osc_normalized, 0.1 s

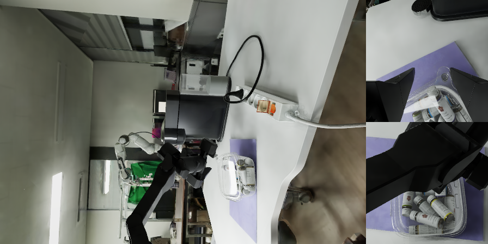R 601 17 104, 56 35 -75, 21 -94 -28, 59. Camera -33 -501 310, 88 47 -10, -7 -8 -99

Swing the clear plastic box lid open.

[-0.018, 0.019, 0.077, -0.006, 0.024, 0.007, -0.42]
